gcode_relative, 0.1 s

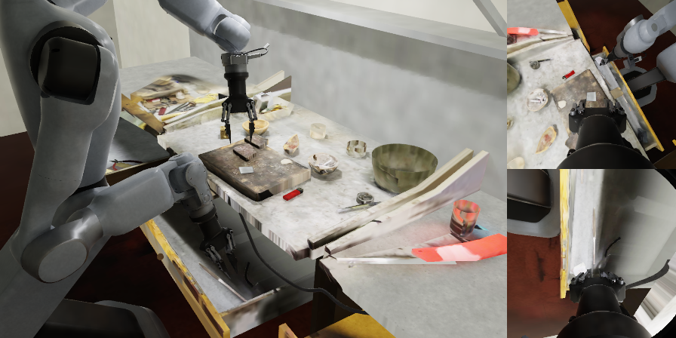R 284 -227 -130, 25 -31 -92, 96 19 20, 22. L 442 2 117, -13 -33 -94, -93 37 0, 56. Camera -150 -1053 683, 45 75 -48, 86 -52 0

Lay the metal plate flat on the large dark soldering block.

T1 G91 G1 X0.0 Y0.0 Z0.0 A0.0 B0.0 C0.0 S22.4
T2 G91 G1 X0.3 Y0.3 Z0.6 A0.0 B0.0 C0.0 S55.9
